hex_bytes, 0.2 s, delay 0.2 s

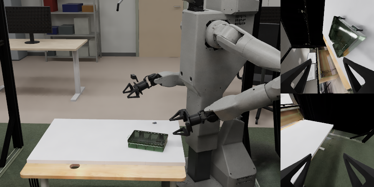R -90 747 2031, -86 37 -34, -37 1 93, 89. L 174 756 1563, -95 27 -13, 25 96 15, 89. Camera 881, 0 34 94, 100 0 0

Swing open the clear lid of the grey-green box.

8008008008008008000328238077D680385F87701A
